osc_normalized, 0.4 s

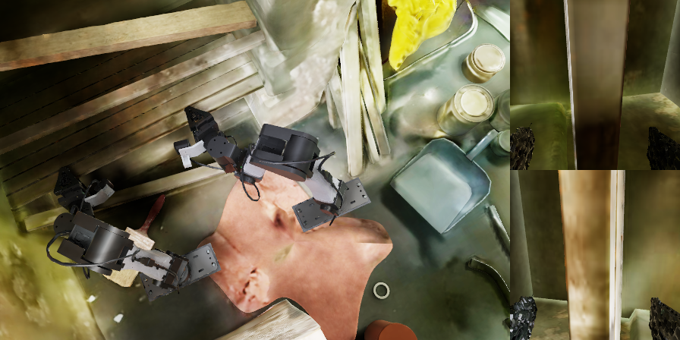R 373 34 280, 95 26 -18, 19 -2 98, 75. L 348 398 283, 98 1 -17, -17 0 -98, 74. Camera -110 55 1513, 21 -10 -97, -41 -91 0

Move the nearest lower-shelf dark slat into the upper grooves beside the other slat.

[0.001, 0.005, 0.002, -0.008, -0.003, 0.002, -0.60, 0.001, -0.001, -0.004, 0.001, 0.000, 0.001, -0.59]
